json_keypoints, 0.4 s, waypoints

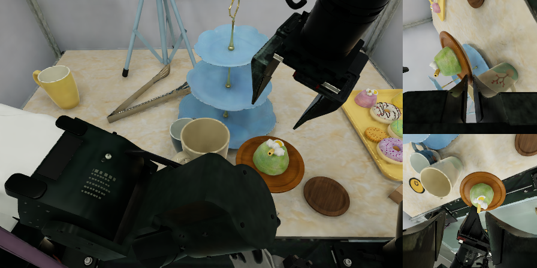R 138 -87 247, 25 9 -96, -57 -79 -23, 62. L 74 -42 156, 48 -66 -58, -32 49 -81, 8. Camera -126 15 477, 68 2 -74, 1 -100 -2
{"right": {"points": [108.0, -98.2, 362.8, 161.8, -54.7, 256.6, 115.1, -119.5, 238.0]}, "left": {"points": [16.6, 36.7, 226.2, 69.2, -35.3, 144.8, 78.1, -49.1, 167.6]}}

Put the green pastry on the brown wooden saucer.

{"right": {"points": [109.4, -95.7, 362.2, 162.9, -51.6, 256.0, 116.2, -116.5, 237.3]}, "left": {"points": [13.3, 35.7, 149.7, 66.1, -36.8, 69.4, 72.7, -47.0, 85.3]}}
